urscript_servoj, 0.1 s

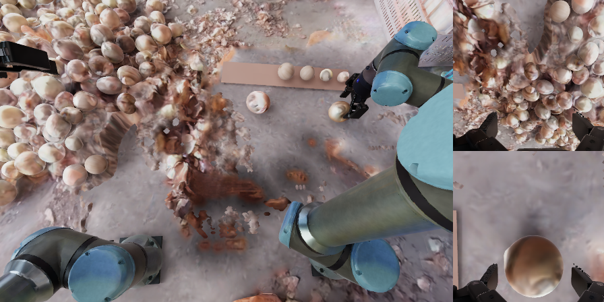R joints 60 -79 118 -129 -90 -112, 489 -430 69, 0 0 -100, -99 12 0, 87. L joints 73 -127 112 -105 -82 -16, 374 375 428, 51 0 -86, -4 100 -2, 88. Camera 92 25 735, 34 -2 -94, -4 -100 0
servoj([1.0485, -1.3767, 2.0562, -2.2598, -1.5695, -1.9605]) # right
rq_move(1) # right
servoj([1.2812, -2.2225, 1.9472, -1.8270, -1.4331, -0.2788]) # left
rq_move(0) # left

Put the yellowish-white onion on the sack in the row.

servoj([1.0487, -1.3522, 2.0693, -2.2957, -1.5698, -1.9606]) # right
